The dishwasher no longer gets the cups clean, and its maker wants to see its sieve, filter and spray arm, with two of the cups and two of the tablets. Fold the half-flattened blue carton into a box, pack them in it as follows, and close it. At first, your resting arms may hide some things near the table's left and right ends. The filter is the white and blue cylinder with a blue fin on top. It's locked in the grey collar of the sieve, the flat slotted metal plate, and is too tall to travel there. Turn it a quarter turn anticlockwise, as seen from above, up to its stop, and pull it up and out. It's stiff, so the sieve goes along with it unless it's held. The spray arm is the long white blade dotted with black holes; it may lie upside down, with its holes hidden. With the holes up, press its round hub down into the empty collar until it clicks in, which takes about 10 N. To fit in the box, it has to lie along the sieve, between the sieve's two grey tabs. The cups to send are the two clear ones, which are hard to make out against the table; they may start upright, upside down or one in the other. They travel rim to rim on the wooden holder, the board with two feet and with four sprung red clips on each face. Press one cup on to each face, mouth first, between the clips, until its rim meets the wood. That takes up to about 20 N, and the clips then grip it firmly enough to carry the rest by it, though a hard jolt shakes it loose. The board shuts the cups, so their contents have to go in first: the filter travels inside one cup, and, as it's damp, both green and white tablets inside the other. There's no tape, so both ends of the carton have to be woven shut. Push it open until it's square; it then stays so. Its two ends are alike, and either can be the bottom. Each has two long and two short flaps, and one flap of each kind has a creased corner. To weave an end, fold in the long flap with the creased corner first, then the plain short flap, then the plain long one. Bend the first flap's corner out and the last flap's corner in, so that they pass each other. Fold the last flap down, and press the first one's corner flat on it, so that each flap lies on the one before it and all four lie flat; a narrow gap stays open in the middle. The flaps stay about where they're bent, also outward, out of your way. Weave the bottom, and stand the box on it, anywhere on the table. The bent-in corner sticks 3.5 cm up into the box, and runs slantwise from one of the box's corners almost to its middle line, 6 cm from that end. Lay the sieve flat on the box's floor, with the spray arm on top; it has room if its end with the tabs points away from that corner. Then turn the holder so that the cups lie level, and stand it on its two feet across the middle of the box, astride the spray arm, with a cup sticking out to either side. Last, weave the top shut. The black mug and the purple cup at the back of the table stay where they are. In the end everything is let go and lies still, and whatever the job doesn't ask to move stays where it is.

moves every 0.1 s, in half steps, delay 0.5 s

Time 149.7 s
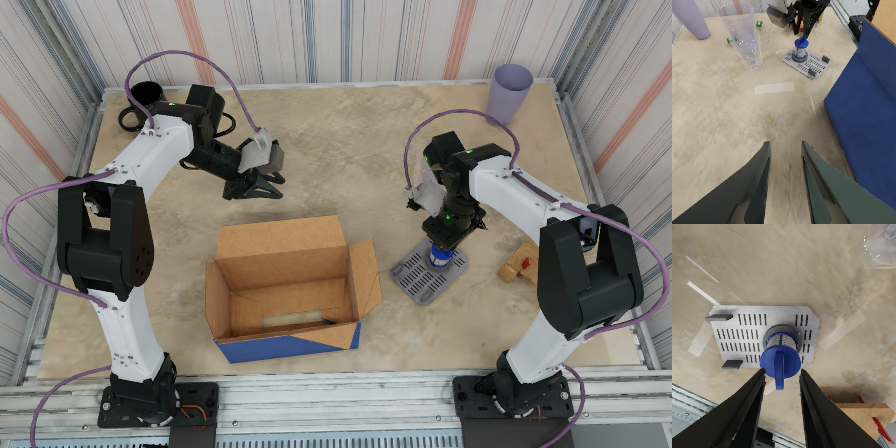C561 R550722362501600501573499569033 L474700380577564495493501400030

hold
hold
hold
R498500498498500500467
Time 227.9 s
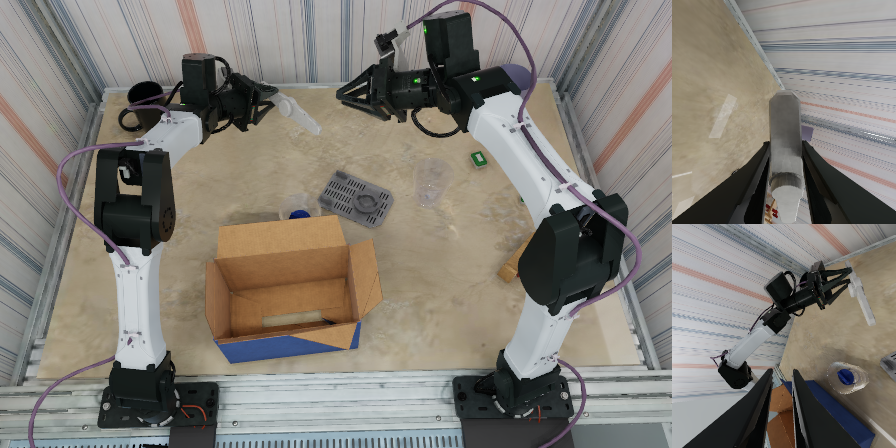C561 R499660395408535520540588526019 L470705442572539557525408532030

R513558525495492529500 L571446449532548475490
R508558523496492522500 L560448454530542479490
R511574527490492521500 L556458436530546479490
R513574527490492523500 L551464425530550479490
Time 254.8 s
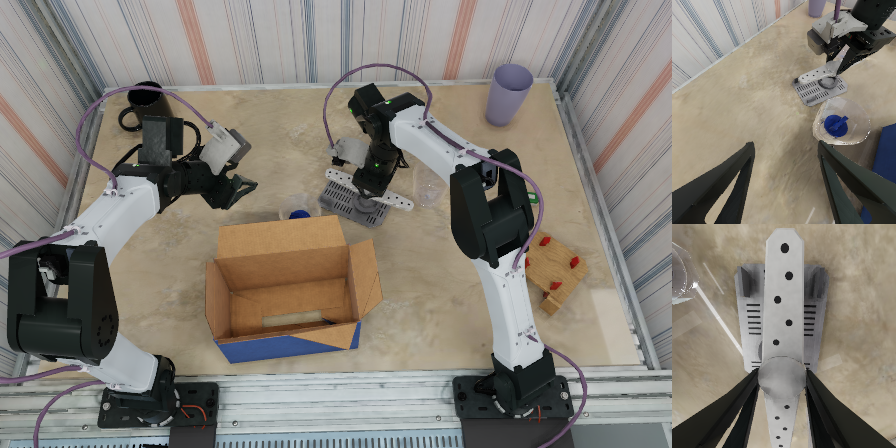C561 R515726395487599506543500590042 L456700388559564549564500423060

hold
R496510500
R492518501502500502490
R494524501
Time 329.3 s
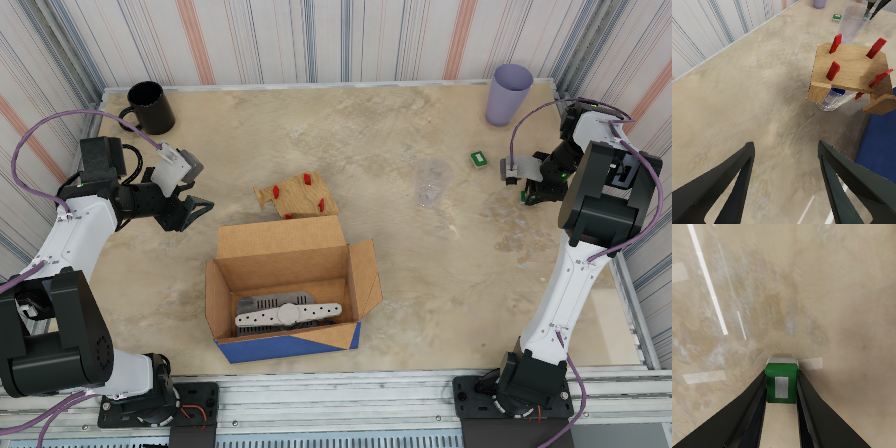C561 R601738397484599502514500599025 L437700378558564550566500425061

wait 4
R499484492496500502490
R497466486492500503490
R495446486492500503490
R491426487494500503490
R481418496500500500490
R472416499504500500490
R450408499508502499490
R434396499512504499490
R437396496512504499490
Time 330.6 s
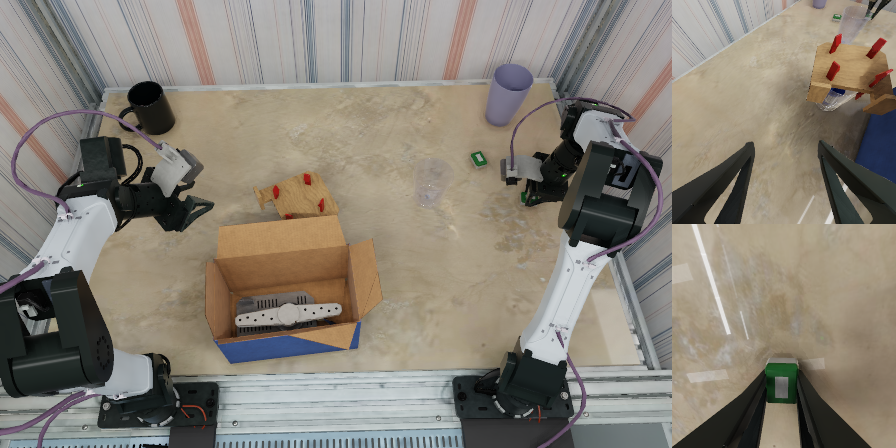C561 R601736396483599499514503599026 L437700378558564550566500425061

R433404489510506499490
R432414483506508501490
R425416473504510502490
R421410476506508501490
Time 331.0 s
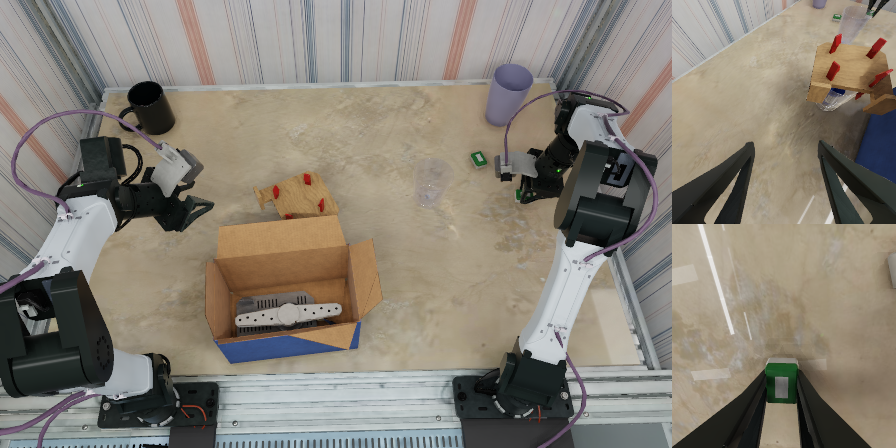C561 R593730396484599499512503599026 L437700378558564550566500425061

R421406474506508499490
R423406473506510499490
R425410469504510500490
R424414467504510500490
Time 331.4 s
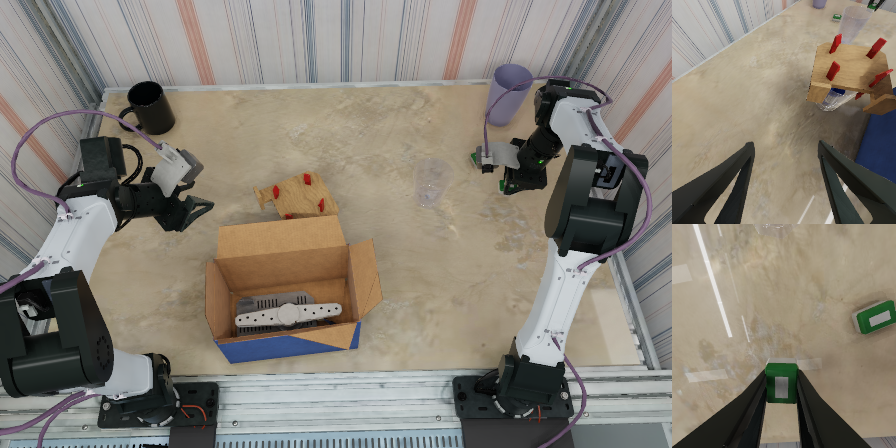C561 R583725395484599501513501599026 L437700378558564550566500425061

R426414467504512500490
R426414467506512501490
R427410469506512501490
R429408473508512501490
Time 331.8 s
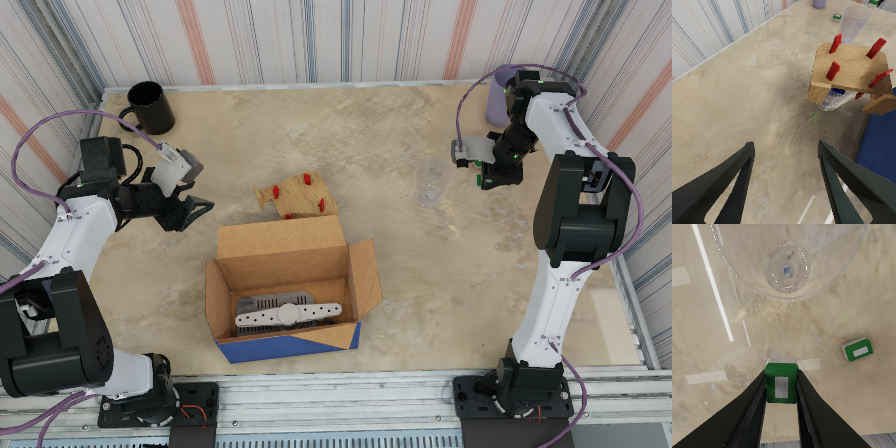C561 R569717394485599503514499599026 L437700378558564550566500425061

R427408477508512501490
R424406483512512503490
R422404486515512505490
R422408484515514507490
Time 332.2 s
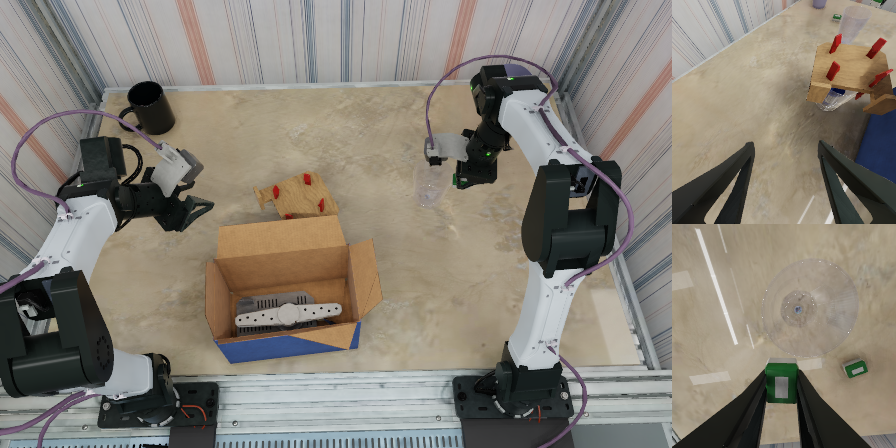C561 R556712390486599503515499599026 L437700378558564550566500425061

R422410484513514509490
R422414486513516511490
R449424491513514509490
R447432491511514509490
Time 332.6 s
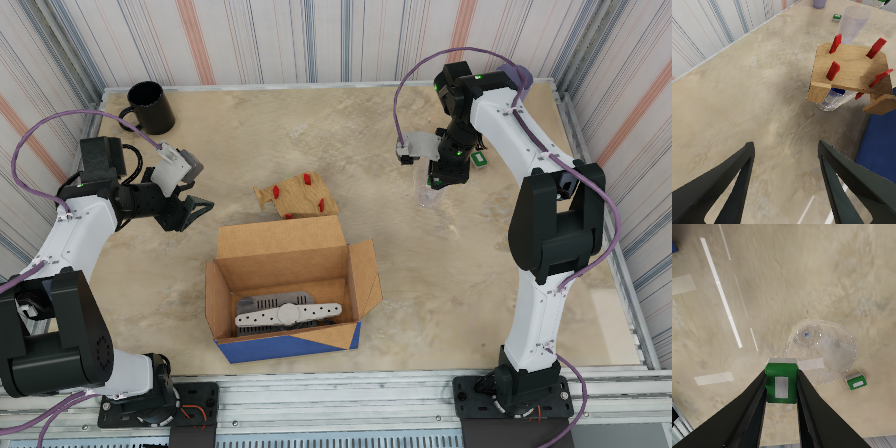C561 R542707387487599503517499599026 L437700378558564550566500425061

R441438490509514509490
R425434491511514511490
R439446492509510509490
R441458490505512508490
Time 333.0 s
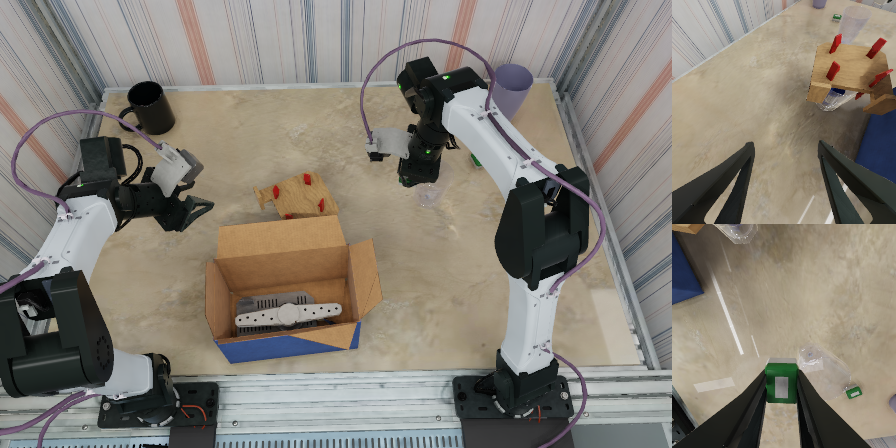C561 R528702385485599506520497598026 L437700378558564550566500425061

R439464492503514508490
R427460493505514510490
R414456486505512510490
R414454482505514510490
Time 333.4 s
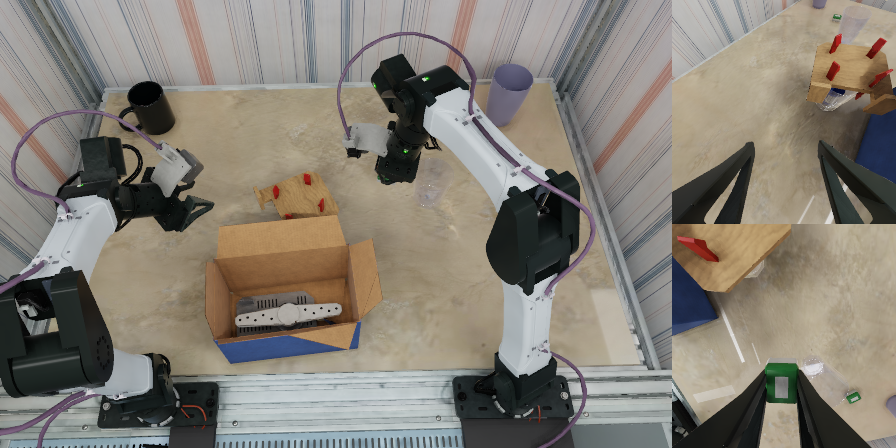C561 R517697383482598510523494597026 L437700378558564550566500425061

R418454486505514510490
R424458485503516508490
R424458485503516508490
R430460485503516508490
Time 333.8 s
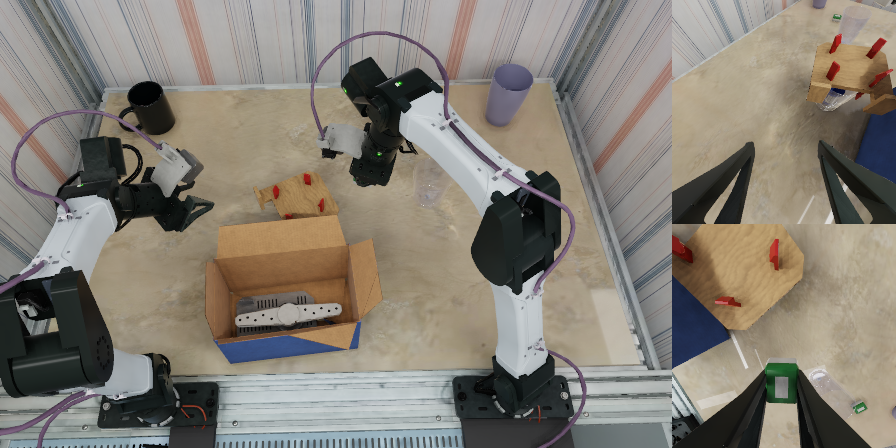C561 R503696381480597511528495596026 L437700378558564550566500425061

R459464488503512506490
R473468491501512506490
R475468494500510504490
R476476500502508504490
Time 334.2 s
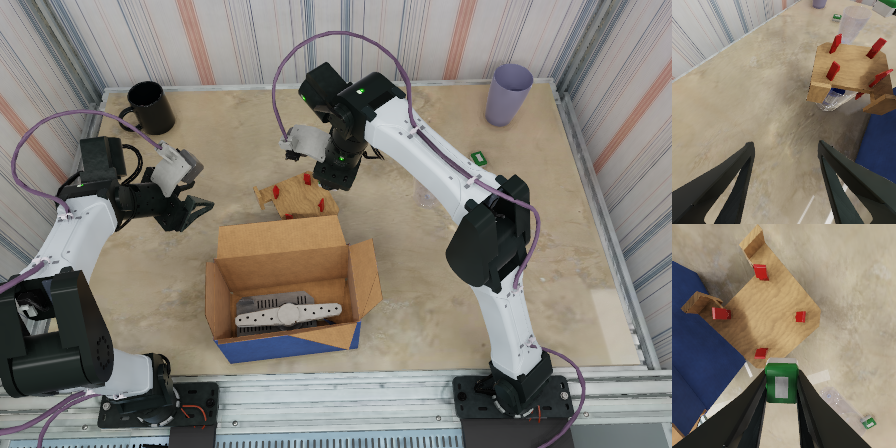C561 R488694378477596513532495595026 L437700378558564550566500425061

R480488500500506502490
R491496495
R496494500500504500490
R500488502
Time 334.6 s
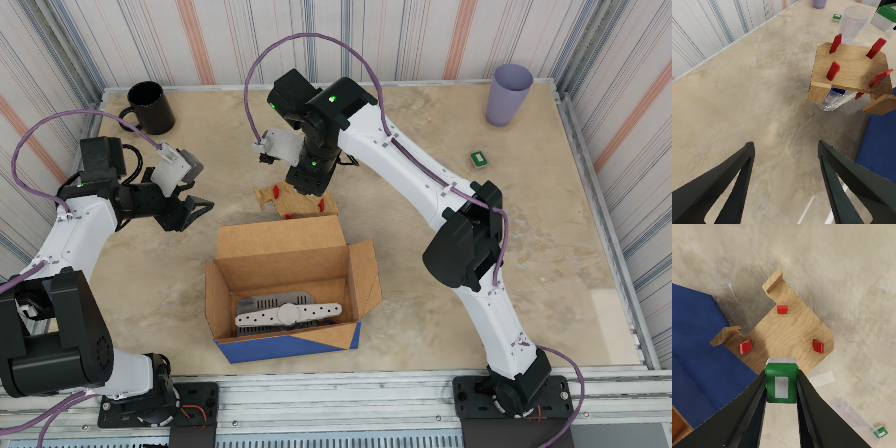C561 R482694377476596513535496593026 L437700378558564550566500425061

R500490502500502500490
R500490502
R498494502
R500490500500502500490
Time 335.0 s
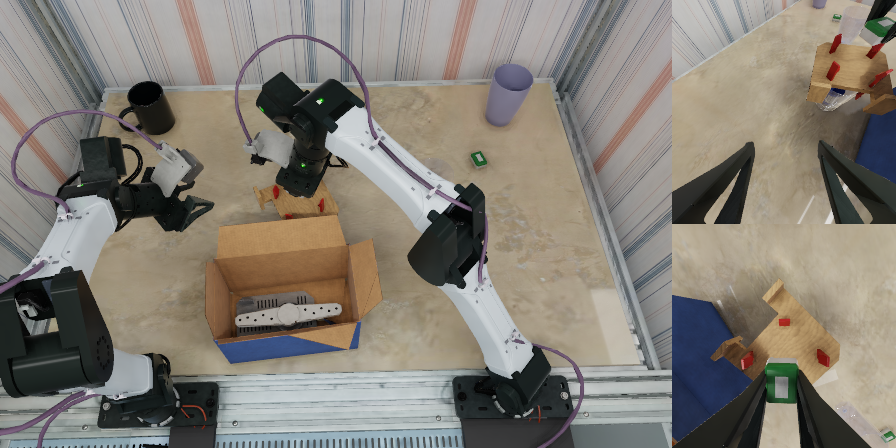C561 R479697376478597511536498593026 L437700378558564550566500425061

R502484500
R500482500
R502476500
R502468500505500506490
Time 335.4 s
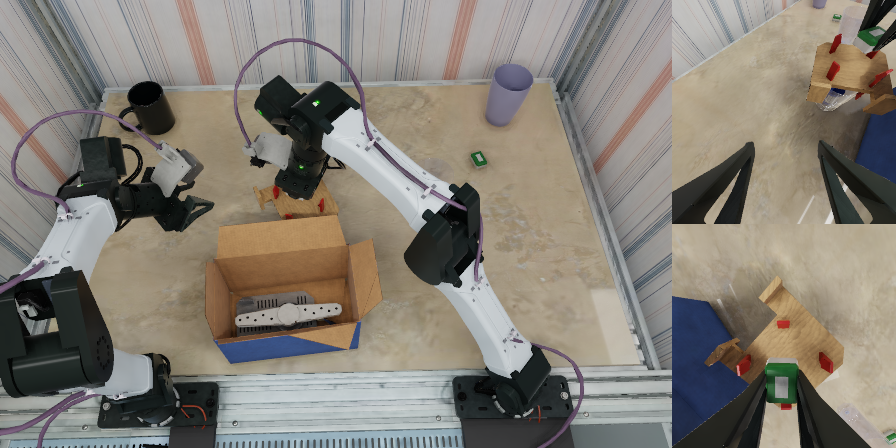C561 R479699377480597510537498593026 L437700378558564550566500425061

R500466500505500506490
R500466500505500506490
R500468500505500506490
R502478500
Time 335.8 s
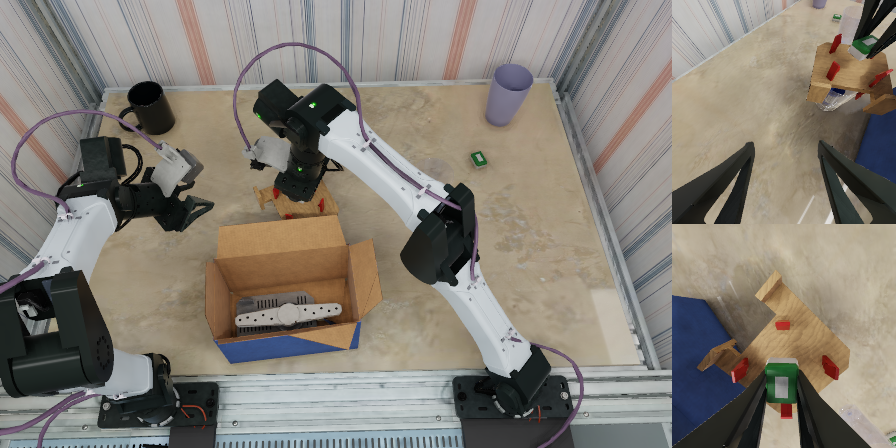C561 R479702377481598508537499593026 L437700378558564550566500425061

R504486498
R504486498
R502486500
R502486500
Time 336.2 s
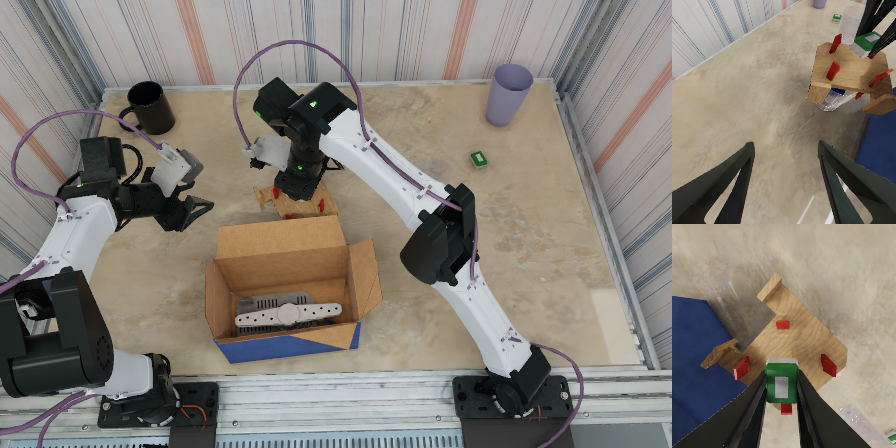C561 R479699377480597509537499593026 L437700378558564550566500425061

R500486500
R500488502
R500488502
R500490502
